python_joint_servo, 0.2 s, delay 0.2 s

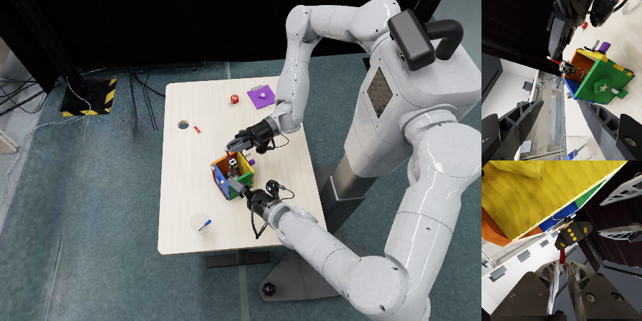R joints -43 -38 -21 -102 -93 59 9, 424 -91 197, 88 47 1, -40 73 55, 11. L joints 12 -36 42 -108 -1 5 30, 414 43 178, 61 -72 -34, -47 2 -88, 59. Camera 428 470 1071, -4 -50 -86, -100 9 0
right.servo_j([-0.759, -0.659, -0.362, -1.788, -1.622, 1.037, 0.162])
right.gripper.move(0.011)
left.servo_j([0.207, -0.629, 0.739, -1.881, -0.012, 0.080, 0.517])
left.gripper.move(0.059)

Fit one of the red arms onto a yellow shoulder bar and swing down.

right.servo_j([-0.925, -0.628, -0.151, -1.768, -1.309, 0.936, -0.181])
right.gripper.move(0.000)
left.gripper.move(0.060)
